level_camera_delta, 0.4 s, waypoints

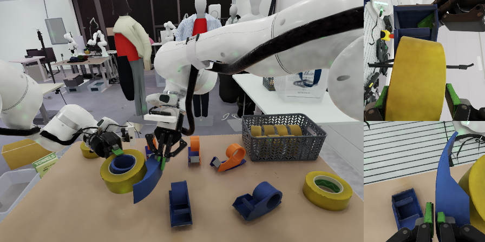R -88 377 466, -26 76 -60, -96 -18 20, 4. L -210 383 485, 66 5 -75, 8 -100 0, 68. Camera 569, -3 45 89, 100 7 0

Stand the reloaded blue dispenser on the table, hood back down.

R500501500500500499496 L501499498499500505452
